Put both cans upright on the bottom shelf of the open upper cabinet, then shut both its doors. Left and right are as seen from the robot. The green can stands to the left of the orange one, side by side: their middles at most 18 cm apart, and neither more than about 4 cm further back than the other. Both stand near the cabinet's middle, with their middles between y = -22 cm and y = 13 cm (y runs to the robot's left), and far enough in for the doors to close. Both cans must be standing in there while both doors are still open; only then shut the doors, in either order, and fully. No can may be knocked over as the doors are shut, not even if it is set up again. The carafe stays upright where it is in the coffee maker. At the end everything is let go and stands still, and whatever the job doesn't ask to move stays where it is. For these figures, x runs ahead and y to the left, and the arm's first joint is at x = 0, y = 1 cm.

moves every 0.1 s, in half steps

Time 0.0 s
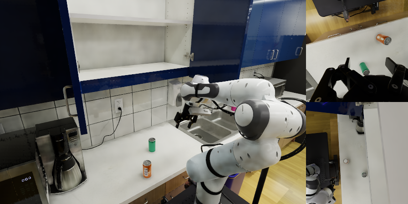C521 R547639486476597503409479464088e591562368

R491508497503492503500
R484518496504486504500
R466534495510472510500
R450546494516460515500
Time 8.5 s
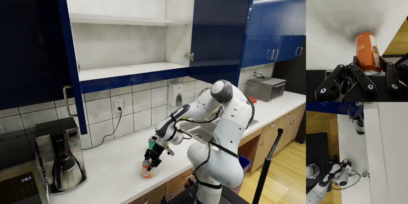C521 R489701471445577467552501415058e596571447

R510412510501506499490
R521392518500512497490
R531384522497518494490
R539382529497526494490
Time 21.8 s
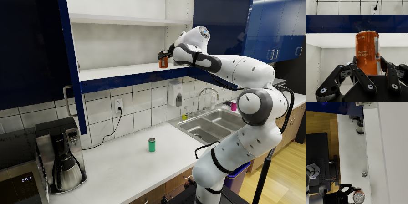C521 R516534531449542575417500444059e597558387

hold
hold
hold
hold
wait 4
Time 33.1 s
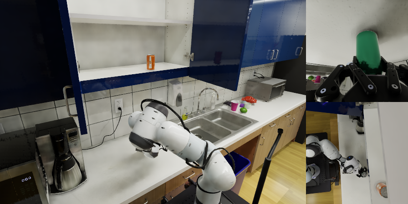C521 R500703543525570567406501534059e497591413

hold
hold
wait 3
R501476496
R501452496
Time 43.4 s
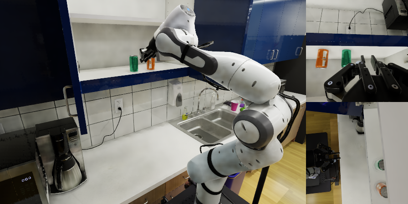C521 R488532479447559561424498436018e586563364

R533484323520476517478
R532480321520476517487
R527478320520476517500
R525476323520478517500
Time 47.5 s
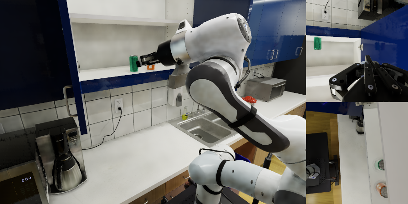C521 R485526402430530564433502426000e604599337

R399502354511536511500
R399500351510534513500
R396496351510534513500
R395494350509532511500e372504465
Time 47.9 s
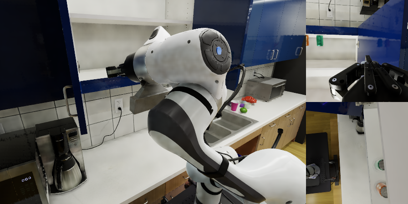C521 R469528380442522578420503440000e586606327

R385490366509530511500e365486481
R378484381507526510500
R373478410504522510500
R370472432502518507500
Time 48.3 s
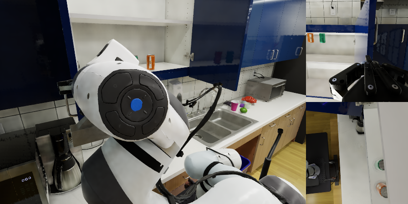C521 R451531362454514587412503453000e566607324

R379468472500512506500
R390464501499506504500
R417466536
R439472557493498502500
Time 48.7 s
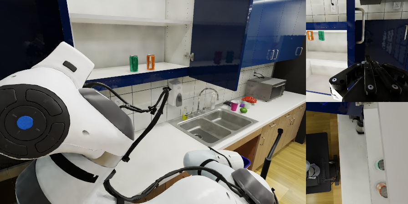C521 R436530365461511591408502460000e550603327

R480476558493494502500
R509478551494490500500
R536484538496488501500
R556488529497488500500
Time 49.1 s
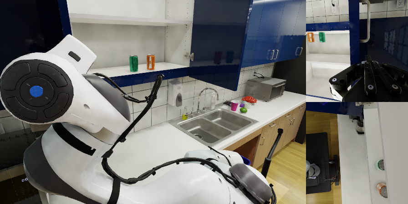C521 R436528374461514591408499461000e550601328

R571492527497488497500
R581494531499488496500
R608494552497488494500
R631494572496486493500
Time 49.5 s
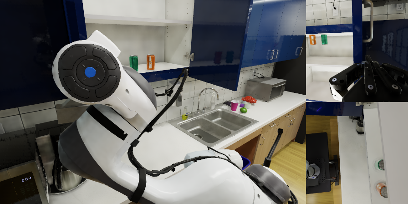C521 R448528379458518589409499458000e561601326

R650496596493486493500
R657498614491486492500
R649502634491484492500
R636504647491484492500
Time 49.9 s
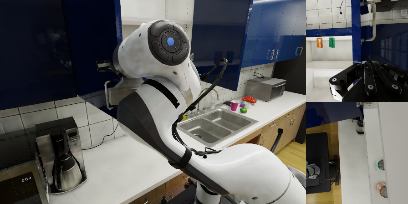C521 R467526392456525586411499455000e576601326

R617506658491484492500
R601508666493484490500
R583508673493484490500e573456543
R566508679491484489500e559440552
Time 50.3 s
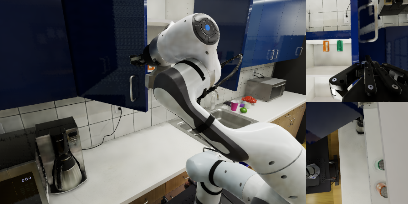C521 R488527419454533582413499451000e588597331

R549506685490488490500
R536504689489492489500
R522500692490498490500
R514498695493502490500
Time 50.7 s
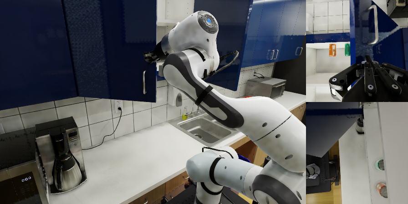C521 R496528443455540580413499451000e590589336

R501494699497506494500
R494492704501508496500
R480490707503510497500
R472486707504510496500
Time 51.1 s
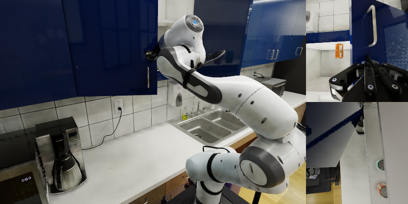C521 R498530474461543581410499457000e583574347

R456484703504510496500
R442480700504510499500
R432480682504508499500
R424478664503508500500
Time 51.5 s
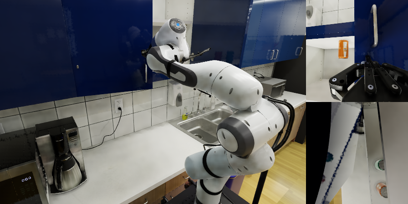C521 R493530499466543584407501462000e573563359

R431478628504506501500
R439476597503504503500
R451476567504502504500
R460476547504502504500
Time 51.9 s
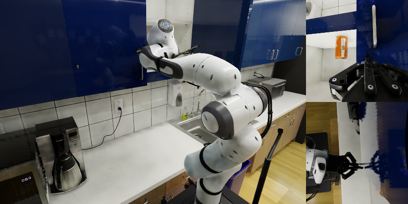C521 R486530516470544584406501466000e564556372

R469478529504500504500
R478480517504500504500
R506482503506506503500
R534482491506512503500
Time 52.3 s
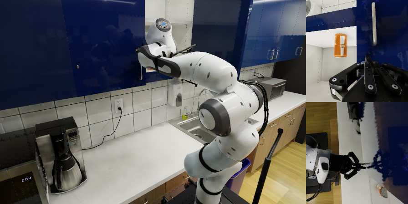C521 R485529518471544585405501468000e563555374

R583480472509526503500
R625482452509538503500
R660488433510548501500
R680494421510552501500
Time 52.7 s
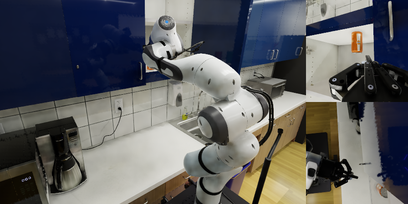C521 R502524514486540591401501485000e561559366

R657500427507544501500
R626506439507536501500
R576512462504522501500
R539514483501512501500
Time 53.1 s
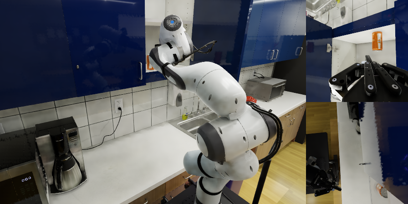C521 R519523506502537593400501502000e558566354

R518514496
R507510501
R506508503
R504506501
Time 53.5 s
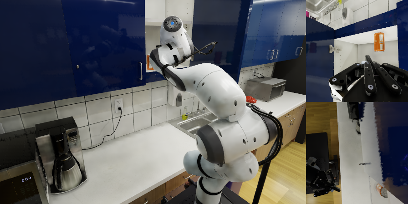C521 R521524505504538593400500504000e558567353

R503504500
hold
hold
hold
hold
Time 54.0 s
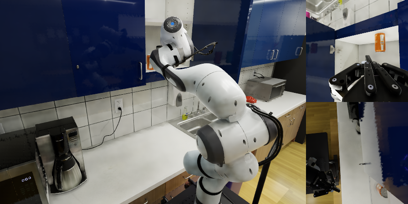C521 R522525505504538593400500504000e558567353

hold
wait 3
R520500494503496500500
R542500488503494500500
R590502473506490500500
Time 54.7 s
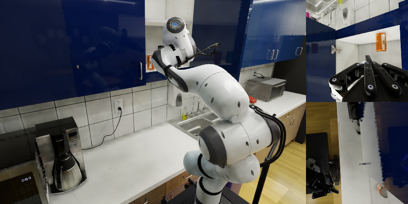C521 R525524504503537593400499504000e561568351

R627502459508484500500
R658506447510480498500
R672510438511478497500
R674514433513476498500
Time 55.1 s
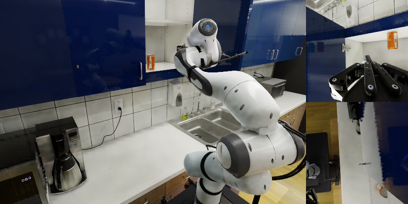C521 R547524499498534594400498498000e572573345

R672514430514474497500
R669512430514474497500
R666510430514474497500
R666508430514476497500
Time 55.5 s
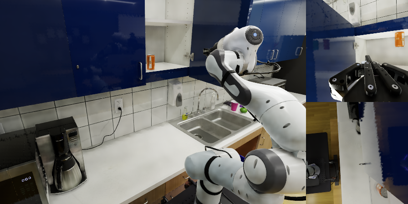C521 R579525490486527595401496487000e590586338

R666508430513476496500
R669506433513476496500
R672502435513476496500
R676494459514476494500
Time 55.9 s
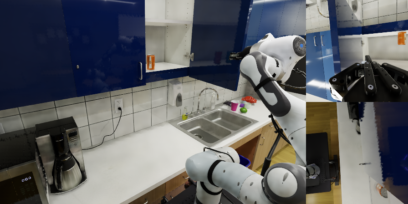C521 R607528482477520595403495477000e604598337

R679488482514474494500
R660484519511476494500
R639480546511478494500
R590476571508484491500
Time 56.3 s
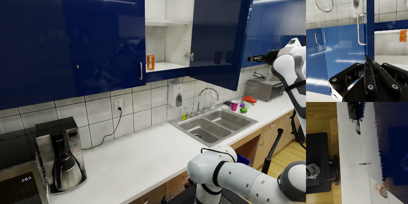C521 R629530484467514593406495467000e617604344

R553474586506488491500e548452577
R508474581501494490500e518440556
R483472572500502489500
R460468539501506490500
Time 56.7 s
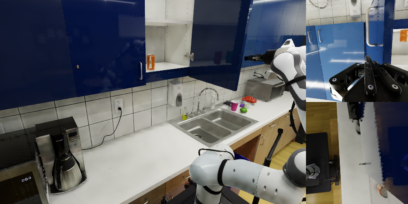C521 R631530498460513591408497460000e626601354

R448472508501506490500
R440476481501506493500
R440480464
R427484451499502499500
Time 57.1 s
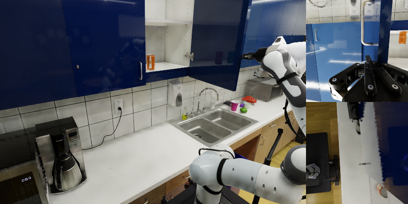C521 R622529499461515591408500461000e623598353

R406486445496500499500
R366486440493494496500
R336488436490490496500
R311492445487488493500
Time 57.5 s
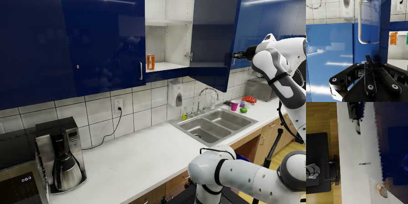C521 R603527492459519589409500458000e618597348

R300496456484486493500
R299500477484486493500
R302500497483488492500
R308500522483488492500
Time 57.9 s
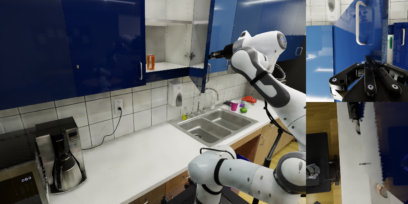C521 R576528489453526585412501452000e614594347

R308494542484488490500
R311488565486488492500
R312484579486488492500
R315478596487492493500
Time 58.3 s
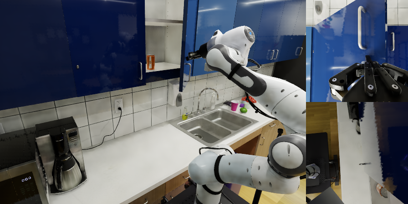C521 R545531496450536578416501446000e608580355

R319472606487494493500
R323470618490498496500
R328470628493500499500
R348470631
